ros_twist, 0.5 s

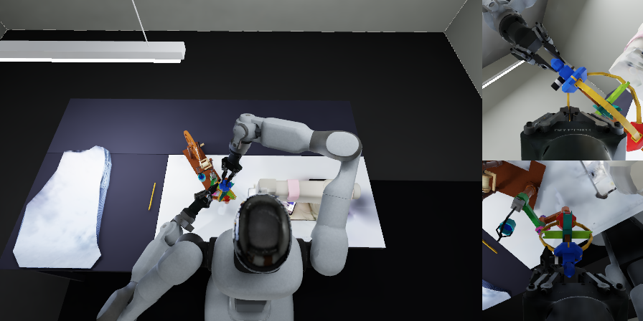R 339 123 350, -37 30 -88, -58 -82 -3, 19. L 357 164 285, 74 -66 16, -34 -57 -75, 3. Camera -170 42 1427, 50 1 -87, 1 -100 0

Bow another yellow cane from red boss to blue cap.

right_twist: {linear: {x: 0.000, y: 0.000, z: 0.000}, angular: {x: 0.00, y: 0.00, z: 0.00}}
right_gripper: {position: 0.000}
left_twist: {linear: {x: -0.004, y: -0.006, z: 0.004}, angular: {x: 0.00, y: 0.00, z: 0.00}}
left_gripper: {position: 0.000}
